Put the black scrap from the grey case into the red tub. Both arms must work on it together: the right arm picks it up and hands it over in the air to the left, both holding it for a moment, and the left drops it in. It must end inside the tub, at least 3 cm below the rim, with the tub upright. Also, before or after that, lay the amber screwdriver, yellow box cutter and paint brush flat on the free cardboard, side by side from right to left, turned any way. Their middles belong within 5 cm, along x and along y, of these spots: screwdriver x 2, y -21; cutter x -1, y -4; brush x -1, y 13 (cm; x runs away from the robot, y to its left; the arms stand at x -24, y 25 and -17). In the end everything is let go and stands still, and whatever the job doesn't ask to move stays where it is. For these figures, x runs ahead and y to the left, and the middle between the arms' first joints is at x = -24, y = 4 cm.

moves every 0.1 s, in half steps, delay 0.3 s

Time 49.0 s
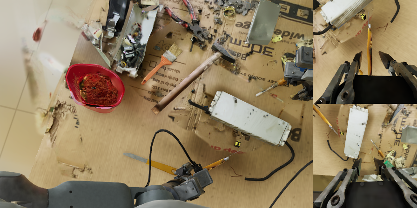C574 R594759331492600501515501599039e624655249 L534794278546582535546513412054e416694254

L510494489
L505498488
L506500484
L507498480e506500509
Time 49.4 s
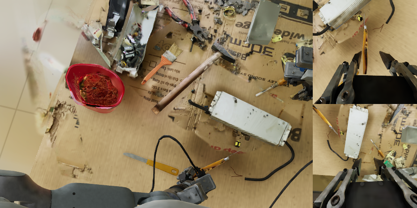C574 R594759331492600501515501599039e624655249 L535793275545582536546513412054e417694255

L506498482e505500513
L503500489
L502500493
L501502496
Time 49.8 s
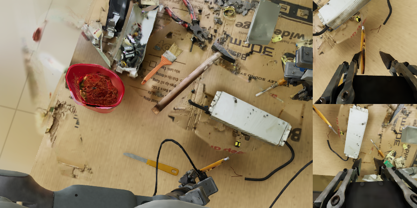C574 R594759331492600501515501599039e624655249 L536792273545582536546513412055e418695255

L501502496
L501502496
hold
hold
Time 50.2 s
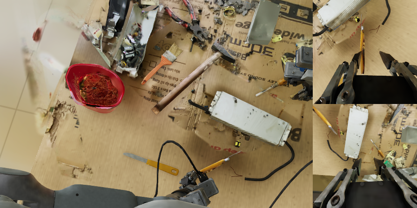C574 R594759331492600501515501599039e624655249 L536792272546581536546513412055e418695256

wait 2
L501498496
L504496493
L507496488
L508496484
L506496490e505498513
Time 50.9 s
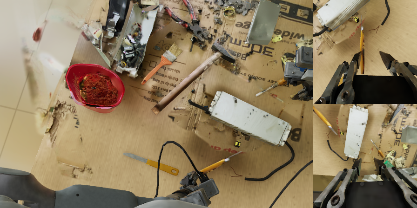C574 R594759331492600501515501599039e624655249 L537792272545582536546513412055e419695256

L506496492e506498517
L511494495
L509494496
L502496501
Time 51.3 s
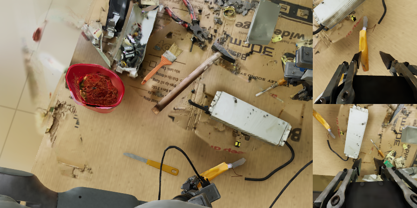C574 R594759331492600501515501599039e624655249 L537792269545582535546512412055e420695256

hold
hold
hold
hold
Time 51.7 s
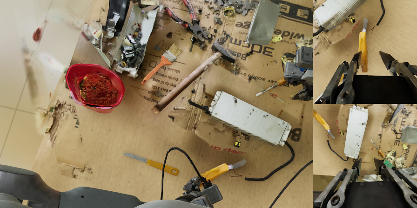C574 R594759331492600501515501599039e624655249 L538792268545582535545513412055e420695257

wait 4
L498468507
L495436514
L489420542494496501485
L480422571491494504485
L478444588493492504490e483470558
L480470579493490506500e495472563
L477484575494492508500
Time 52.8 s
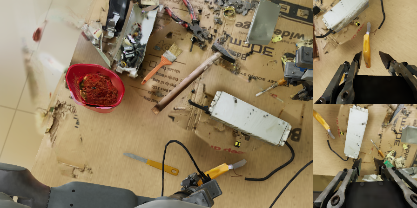C574 R594759331492600501515501599039e624655249 L535781272543584533546511412047e416693260

L487490546497496505500
L484494551497494505500
L478500555491492506500e503472555
L474498580492490508500e504464569
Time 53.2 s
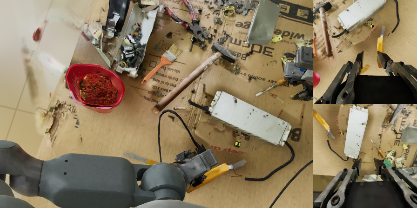C574 R594759331492600501515501599039e624655249 L530776287537588531551508415042e414687270

L482498560498496507500
L481500550495496505500
L476502555492492508500e505470546
L471500583494490510500e509458564
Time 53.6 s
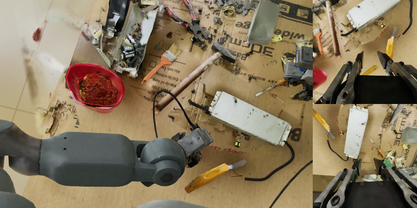C574 R594759331492600501515501599039e624655249 L526775299531591528556506417042e415682279

L483498558497496505500
L478502553496494507500
L474504554492492508500e512460551
L474498578494492508500e517446564
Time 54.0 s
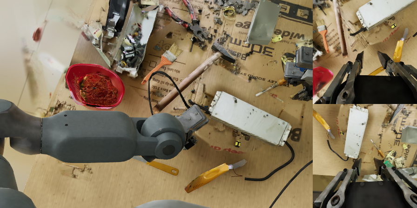C574 R594759331492600501515501599039e624655249 L522776308526593524559504419042e416677286

L483498556498496507500
L478500555496494507500
L478504553490494509500e522454548
L472498579494492510500e529438561
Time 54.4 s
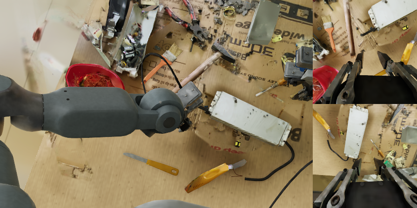C574 R594759331492600501515501599039e624655249 L517776319521596520563503422042e418670295

L481498558498494507500
L480500552496494507500
L478504555491494506500e533448543
L470498581494492510500
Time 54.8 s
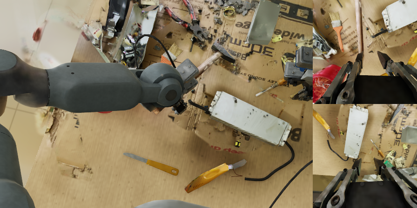C574 R594759331492600501515501599039e624655249 L513776329515598515566502425042e422661304

L475496559498494509500
L478502553496494507500e539456532
L476510555491492506500e559444539
L465504587494492510500
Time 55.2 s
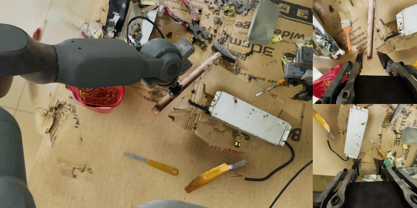C574 R594759331492600501515501599039e624655249 L508777340510599511570501428042e428652311

L472500562498494509500
L476514555500494508500
L482530543495496505500e571484514
L476528553496496507500e577486512
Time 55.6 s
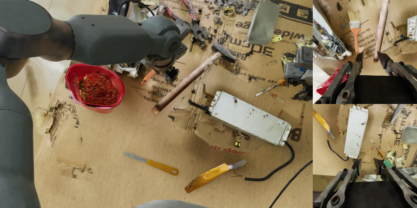C574 R594759331492600501515501599039e624655249 L504778350505600505573499432042e438644317

L472518556500496508500
L482510537501496504500
L493514520
L496522507e532508496
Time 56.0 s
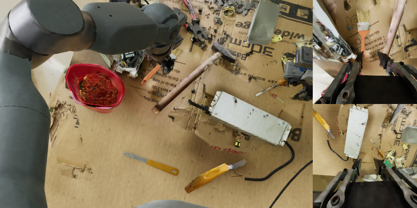C574 R594759331492600501515501599039e624655249 L501784357502600501575499434042e449642319

L499524502e536506497
L494516508
L495512512
L497514505
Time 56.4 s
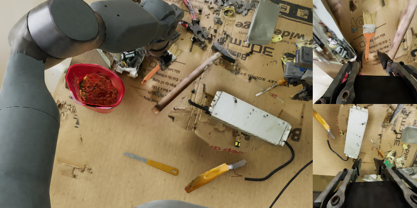C574 R594759331492600501515501599039e624655249 L500787360501600501576499435042e455643319

L499514504
L499514504499500502500e523510494
L501508504e520506497
L501502504
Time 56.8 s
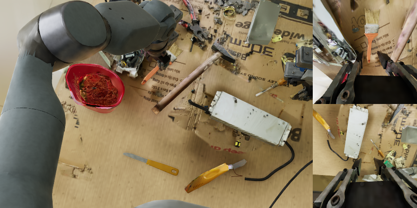C574 R594759331492600501515501599039e624655249 L499790362501600501576500435042e458645318

hold
hold
hold
L503512503500504500500
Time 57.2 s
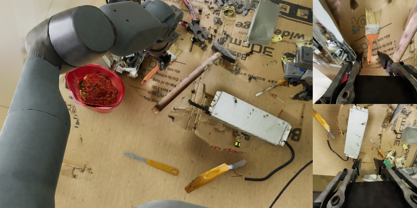C574 R594759331492600501515501599039e624655249 L499791362500600501576500435042e460647317

L503524505502510500500
L501528506502508500500
L498526507
L499520506
L499514504
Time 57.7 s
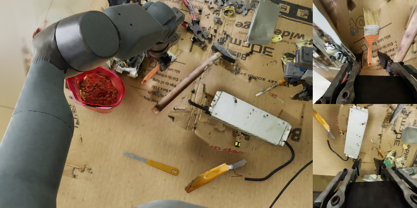C574 R594759331492600501515501599039e624655249 L500794362500600501573500432042e462649316

L500508502500500500460
L499502502500500500460
L499500502500500502471
L500500500500500500482
